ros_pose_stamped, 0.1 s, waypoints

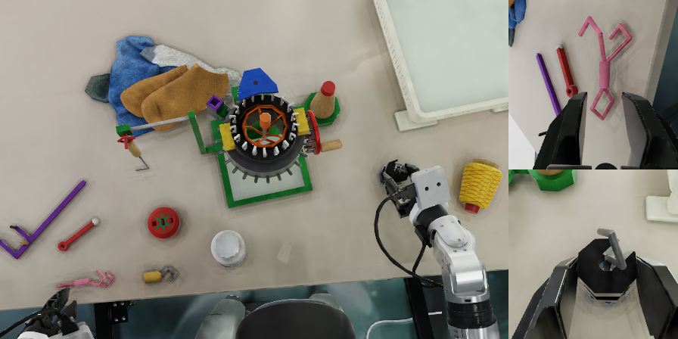R 312 -221 49, 82 27 -51, 31 -95 -1, 40. L 118 343 47, 72 -22 -65, -69 -16 -71, 26. Camera 90 39 927, 26 -1 -96, -4 -100 0
right_pose: {position: {x: 0.3122, y: -0.2211, z: 0.0485}, orientation: {x: -0.857, y: -0.135, z: -0.490, w: 0.081}}
right_gripper: {position: 0.0399}
left_pose: {position: {x: 0.1185, y: 0.3430, z: 0.0467}, orientation: {x: -0.662, y: 0.622, z: -0.375, w: 0.183}}
left_gripper: {position: 0.0263}

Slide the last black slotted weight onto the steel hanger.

right_pose: {position: {x: 0.3123, y: -0.2211, z: 0.0487}, orientation: {x: -0.857, y: -0.136, z: -0.491, w: 0.080}}
right_gripper: {position: 0.0000}
left_pose: {position: {x: 0.1180, y: 0.3430, z: 0.0472}, orientation: {x: -0.663, y: 0.625, z: -0.368, w: 0.185}}
left_gripper: {position: 0.0273}
